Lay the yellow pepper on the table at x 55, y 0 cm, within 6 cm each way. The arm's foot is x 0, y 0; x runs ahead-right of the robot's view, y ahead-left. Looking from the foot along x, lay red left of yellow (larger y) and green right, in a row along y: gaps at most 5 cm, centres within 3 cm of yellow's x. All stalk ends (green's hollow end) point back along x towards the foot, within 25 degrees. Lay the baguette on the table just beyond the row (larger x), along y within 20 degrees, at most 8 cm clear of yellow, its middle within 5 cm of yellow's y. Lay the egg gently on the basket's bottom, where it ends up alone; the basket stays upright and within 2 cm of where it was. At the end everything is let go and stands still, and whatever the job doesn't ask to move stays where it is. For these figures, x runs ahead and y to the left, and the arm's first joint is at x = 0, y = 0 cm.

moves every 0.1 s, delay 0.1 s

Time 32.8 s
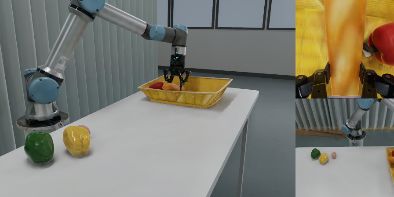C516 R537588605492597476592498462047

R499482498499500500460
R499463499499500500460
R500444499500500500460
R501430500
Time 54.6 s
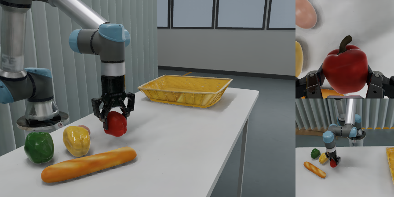C516 R473585470500600500413500451066

R488503489500512500490
R492502493500508500490
R495501496500504500490
R497501497
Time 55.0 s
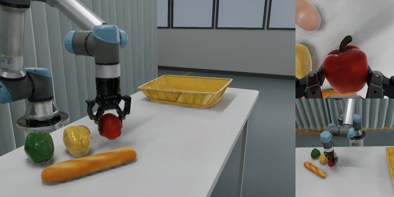C516 R470586468500600500409500459066

R499500498
hold
hold
hold
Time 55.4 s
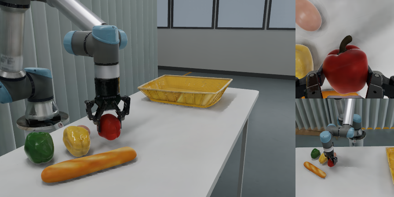C516 R470586467500600500408500460065

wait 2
R501505500
R500512500
R500517500
R499518501
R499517501
R499513501
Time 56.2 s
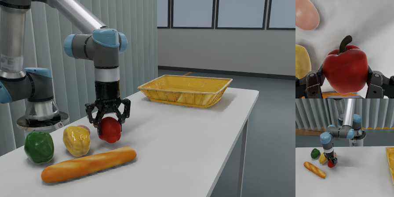C516 R470589467500600500408500460065

R499510501
R499507501
R499505501
R499503501500500501518
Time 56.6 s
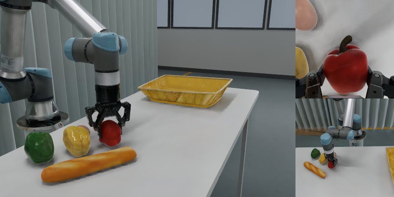C516 R470591467500600500408500460065

R499502501500500501518
R499501501500500500518
R499501501500500500518
R499483501500500500518
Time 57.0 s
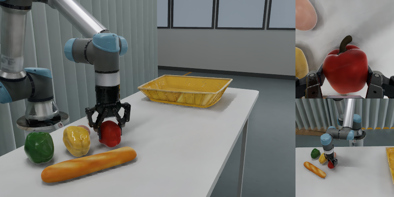C516 R470592467500600500408500460081

R500465501
R500441501500500500506
R502421500500500500506
R501433499500500500506
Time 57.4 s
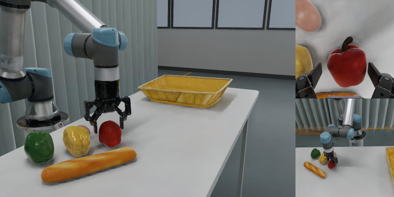C516 R469583467499600500408500460083

R501451499500500500506
R501470499
R501483499
R501490499
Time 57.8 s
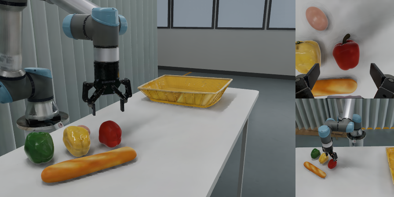C516 R469573467499600501408499460089

R501494499
R501496500
R501498500
hold
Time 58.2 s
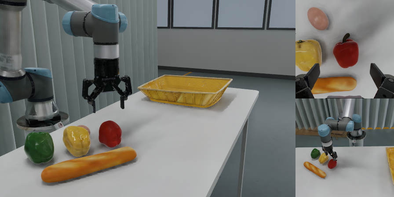C516 R470571467499600500408500460089

hold
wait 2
R493504503500499500500
R475510511500497500500
R452519522500493500500
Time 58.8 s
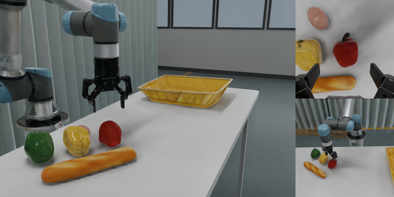C516 R469571467500600500409500460089

R431527531500490500500
R422531536500489500500
R430529533500490500500
R449522524500493500500
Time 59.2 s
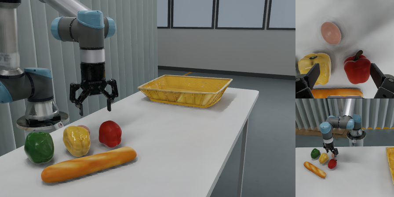C516 R454577475500600500412500452089

R468514515500496500500
R482508508
R491504504
R495502502
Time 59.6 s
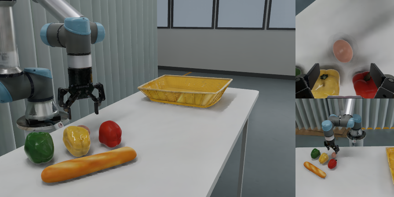C516 R447580479500600500414500449089

R497501501
R498501500
hold
hold
